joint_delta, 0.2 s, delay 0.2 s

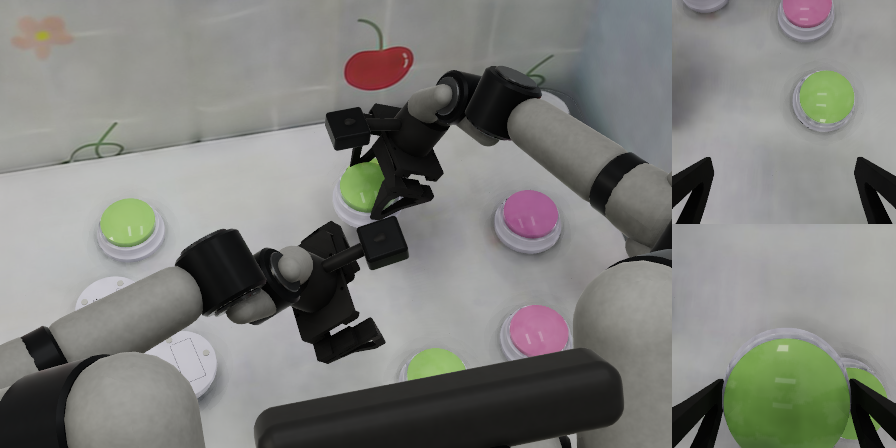R joints -37 34 -41 -81 -5 12 -71, 513 -99 114, -5 51 -86, 100 9 -1, 78. L joints -34 45 -62 -131 18 50 -27, 333 -49 155, 7 -59 -81, -100 -8 -3, 90. Camera -176 86 1109, 54 -11 -83, -21 -98 0

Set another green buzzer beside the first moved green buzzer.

R484409508552476577531459 L449445436548465464443501
